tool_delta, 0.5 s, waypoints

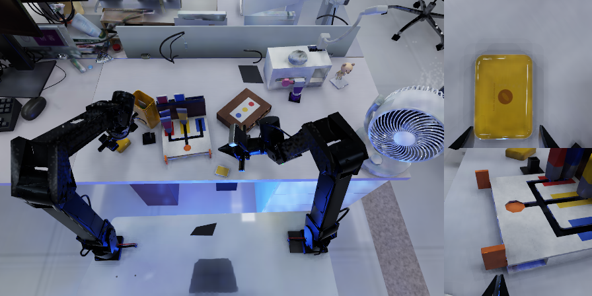R 6 784 422, -94 34 9, 9 0 100, 0. L -348 772 463, -36 89 28, 58 -3 82, 46. Camera 832, 1 88 48, 100 -1 0

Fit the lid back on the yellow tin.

R500500500 L502495501503502500500
